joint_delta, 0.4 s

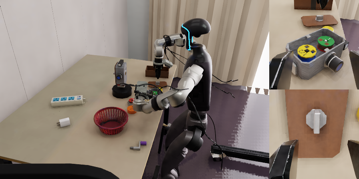R joints -92 -65 88 10 -40 -75 40, 256 -161 75, 0 0 -100, -37 93 0, 46. L joints -34 83 -57 8 -81 -28 -74, 229 154 136, 14 -98 -16, -99 -15 5, 53. Camera -97 1120 756, 32 -80 -51, -93 -37 0

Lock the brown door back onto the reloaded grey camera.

R507495490501479489483499 L500500500500500500500501
